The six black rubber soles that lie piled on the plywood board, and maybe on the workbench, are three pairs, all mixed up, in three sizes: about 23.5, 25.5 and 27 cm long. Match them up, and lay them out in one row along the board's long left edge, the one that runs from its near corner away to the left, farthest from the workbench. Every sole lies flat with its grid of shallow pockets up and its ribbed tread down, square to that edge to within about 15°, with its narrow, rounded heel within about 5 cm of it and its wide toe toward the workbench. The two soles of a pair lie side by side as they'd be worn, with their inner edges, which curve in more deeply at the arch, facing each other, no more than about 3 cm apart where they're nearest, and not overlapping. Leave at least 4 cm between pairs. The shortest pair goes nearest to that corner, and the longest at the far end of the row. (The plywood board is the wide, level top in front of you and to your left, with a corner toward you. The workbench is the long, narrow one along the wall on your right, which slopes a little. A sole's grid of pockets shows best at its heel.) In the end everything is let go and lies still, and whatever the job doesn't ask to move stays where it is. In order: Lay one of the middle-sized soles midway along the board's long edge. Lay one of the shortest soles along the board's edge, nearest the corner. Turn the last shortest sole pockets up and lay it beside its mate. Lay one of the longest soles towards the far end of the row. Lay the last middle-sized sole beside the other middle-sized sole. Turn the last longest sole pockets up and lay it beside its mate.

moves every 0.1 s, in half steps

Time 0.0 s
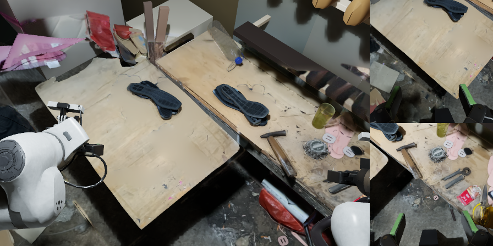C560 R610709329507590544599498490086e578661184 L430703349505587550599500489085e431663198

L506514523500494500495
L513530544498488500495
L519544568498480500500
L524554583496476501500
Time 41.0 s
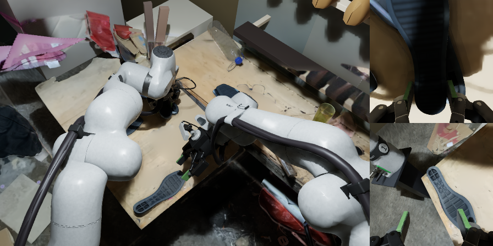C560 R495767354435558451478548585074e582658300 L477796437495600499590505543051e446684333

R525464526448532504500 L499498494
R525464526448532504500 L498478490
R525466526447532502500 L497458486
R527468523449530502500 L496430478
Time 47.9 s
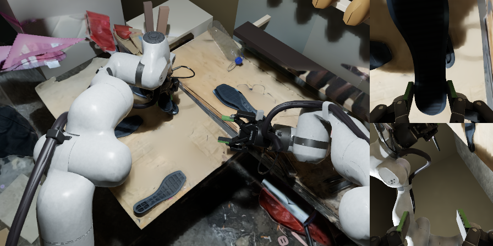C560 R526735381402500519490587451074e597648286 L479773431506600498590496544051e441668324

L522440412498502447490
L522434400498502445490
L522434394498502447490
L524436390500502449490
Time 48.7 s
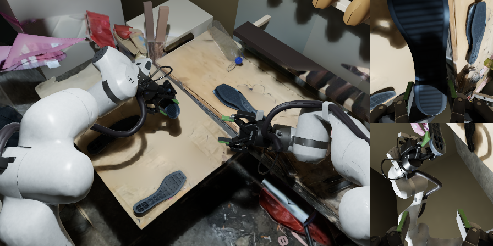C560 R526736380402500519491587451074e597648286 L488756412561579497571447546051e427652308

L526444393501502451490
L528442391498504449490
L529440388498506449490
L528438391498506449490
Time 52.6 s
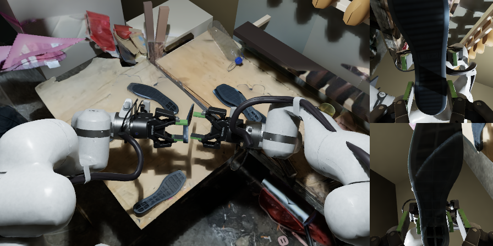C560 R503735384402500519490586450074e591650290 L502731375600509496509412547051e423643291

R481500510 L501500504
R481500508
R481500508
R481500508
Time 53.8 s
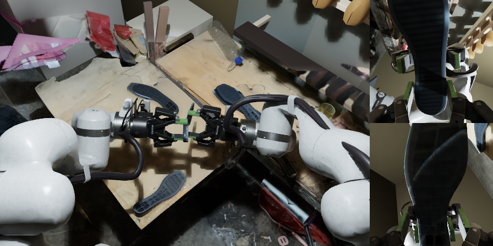C560 R499735385402499519490586451074e590652292 L502730376600508496509412547051e422643292

R500500500500498500460
R500500500500500500460
R500500500500500500460
R502500498500500500460
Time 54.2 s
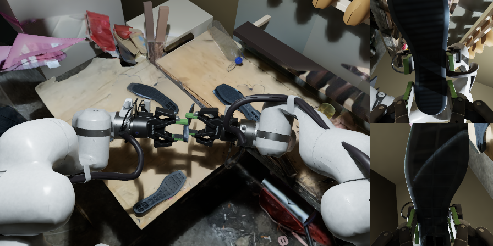C560 R499735386402499519490586451051e590652292 L502730376600508496509412547051e423643292

R502500498500500500460
R502500498500498500460
R502500498500498500460
R502500498500498500460
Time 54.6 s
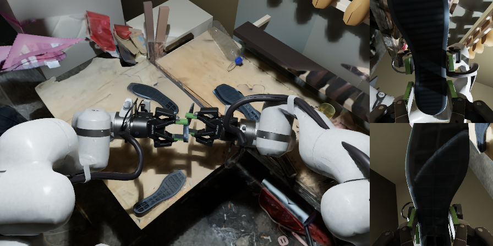C560 R499735386402499519490586451050e590652292 L502731376600508496509412547051e423643292

hold
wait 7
L500500500500502500523
L500500500500502500523
L500500500500502500523
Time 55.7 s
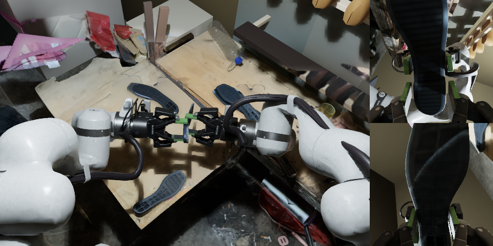C560 R499736385402500518491587451050e591652292 L502731376600508496509412546061e423643292

L498500500500500500517
R501494504 L498502500500500500508
R501492504
R501492504
R500492502
R500494502
R500494502
R500494502
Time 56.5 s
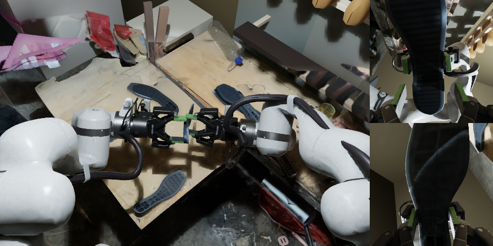C560 R499736385402500518491587451050e591652292 L502731376600508496510412546074e422643292

R500496502
R525500493500502498490 L472498501
R548504485499502494490 L443496503
R536514477497502484490 L418496510499498504500
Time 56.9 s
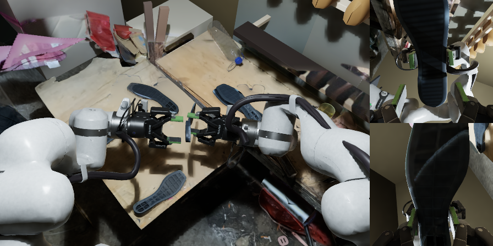C560 R502736386402499519490586451050e591652292 L498731376599509496510412546074e422643292

R516522466495500473490 L403494515498496509500
R489526455493498465490 L400492519496494513500
R482524459494498467490 L429490514494496511500
R463530456492498461490 L435494521492494522500
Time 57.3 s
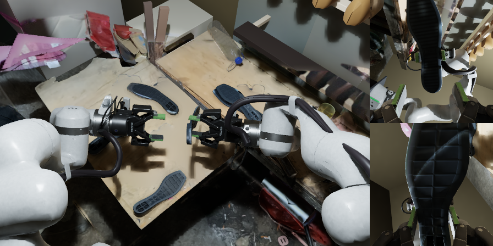C560 R502737385402508520496586448050e590649289 L485732379599514498513412546074e419643291

R455538456491500453490 L436500529490490532500
R460538459494500456490 L446502527490490532500
R455540456493500454490 L438508536491486538500
R453542456493500451490 L433514541490484545500
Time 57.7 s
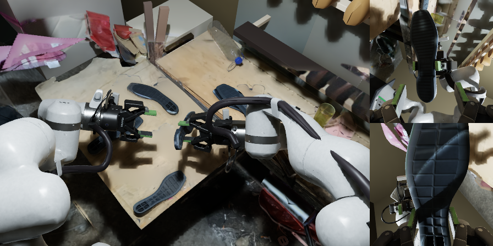C560 R494742380406527519512582444050e584646284 L475734383596529501524416549074e421642288

R469538463494500456490 L446512535491486536500
R462540462493500454490 L439512540491484540500
R461542467493500452490 L433516543490482543500
R471536475494500458490 L446514537491484536500
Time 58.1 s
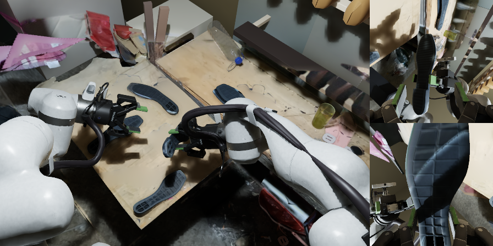C560 R488748375413546517528575440050e579645281 L466737389588546506537424553074e424640286

R463536477496502456490 L440514540491484538500
R459538479495502454490 L435518543489482541500
R469532486499502462490 L448514536492484534500
R460536485498502460490 L443512542491484536500
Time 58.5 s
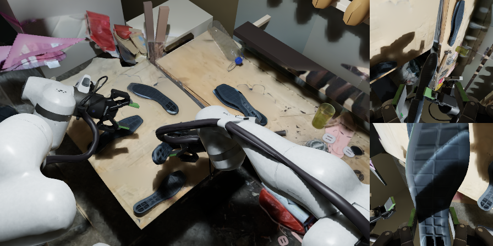C560 R482752371423562515541566437050e574645280 L457739394578562509547433558074e425640285

R459544488496502456490 L435516545491482540500
R466540494497502464490 L446512539492484534500
R458546496499502462490 L441512544493482536500
R456552496498502460490 L436516547491480538500
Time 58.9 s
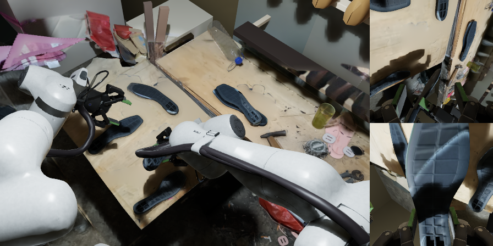C560 R477758368436576511553554434050e570646280 L447742399564576511555444562074e425640285

R466546502499502465490 L447514541494484532500
R457548500499502465490 L444514547494482532500
R455550498499502462490 L437520553493482536500
R464542503500502467490 L450520546493482530500
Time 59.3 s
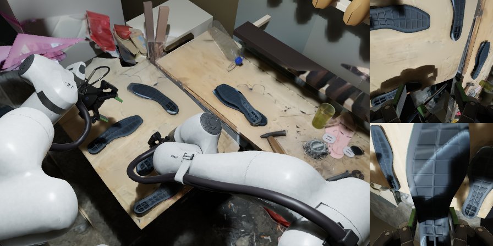C560 R472764366452587509560540431050e563649282 L437744403547587512561458567074e425641286

R454546495498500466490 L447520553493482530500
R451550491495498462490 L440522556494480534500
R460542495496498468490 L451520550495484527500
R455546497497498464490 L445520555495482529500
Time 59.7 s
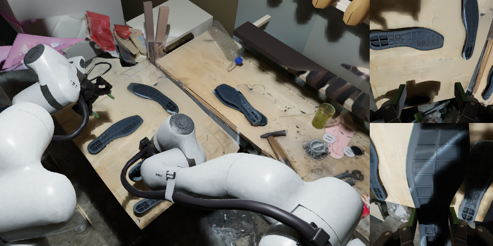C560 R467770363468594507565527429050e555652283 L428747408531595511563471572074e423642290

R450552495494498460490 L440522558496480533500
R459544498496496466490 L451520552497482527500
R451552497495496464490 L448520557498482531500
R449562498496496460490 L442524560496482533500
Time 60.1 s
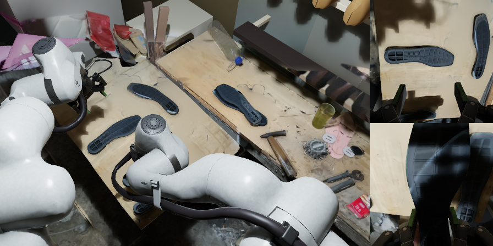C560 R462776360485599502568512428050e547658284 L419749413512599510563484576074e422644294

R458552502498496466490 L453520552497484527500
R461568508499496476490 L457520553499484525500
R471578510501496485490 L460520546498484523500
R484584513502494489490 L459518542496484523500
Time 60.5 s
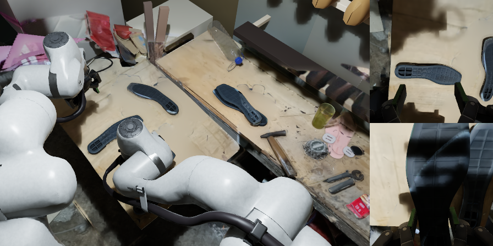C560 R458785359496600499568503427050e539666287 L410751419496599510560495580074e421647299

R488578512502494491490 L467516539496486521500
R488554510505494493490 L481512528496488513500
R485542509505494495490 L494508520497492505500
R483534507506494497490 L500506512498492500500
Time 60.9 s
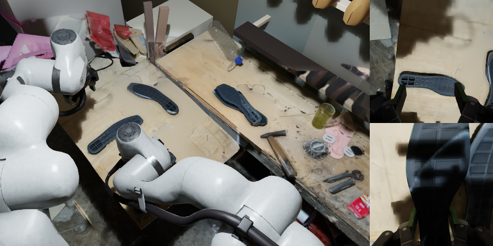C560 R459793359499600498568500427050e536671289 L407753422489599509558500581074e420649303

R485534507506492499490 L502504508498494500500
R487528509506492499490 L503504506498494500500
R487528509506492499490 L507504505498494498500
R485526509506492501490 L507504505
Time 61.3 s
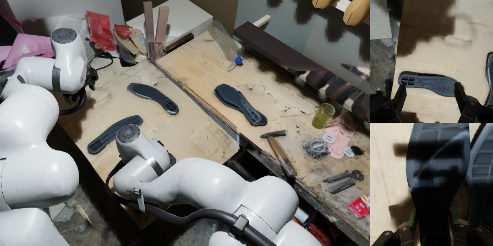C560 R459796359499600498568499426050e535673290 L407753422488599508557500582074e420650303

R485528509508492500490 L505504505
R485530509508492500490 L503502504
R487530507506492501490
R487524507506492501490
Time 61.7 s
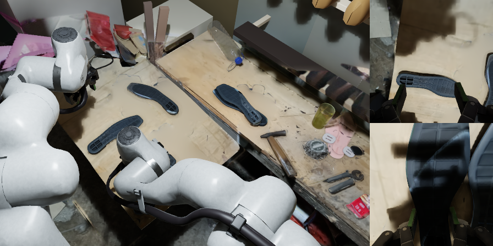C560 R459799359499600498568499427050e535674290 L407753423489599507556500583074e420651304

R485518507506492501490
R485512509506492501490
R485510509506492501490
R487510507506492501490
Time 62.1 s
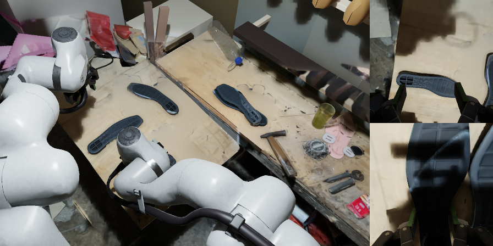C560 R458800359499600498568499427050e534675290 L407753423489599507556500583074e420651305

R487510507506492501490
R489510504506494501490
R493508503504496499490
R496504503
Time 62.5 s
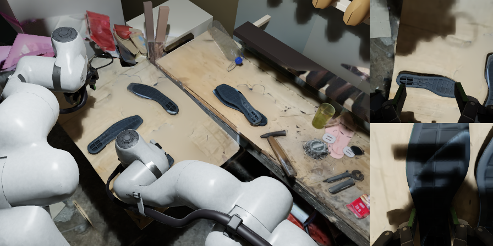C560 R457801360499600500570501428050e533676290 L407753423489599507556500583074e420651305

hold
hold
hold
hold
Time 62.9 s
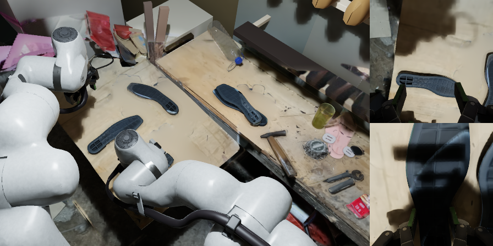C560 R457801360499600501570501428050e533676290 L407753423489599507556500583074e420651305

hold
hold
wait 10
R502500498500500500516
R502500498500500500516
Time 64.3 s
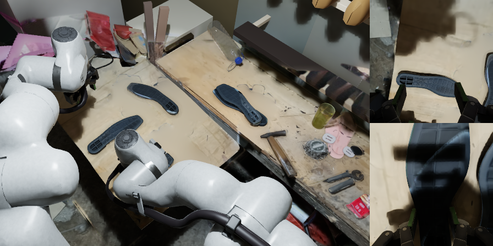C560 R457801360499600501570501428053e533676290 L407753423489599507556500583074e420651304

R502500498500500500516
R502500498500500500510
hold
hold
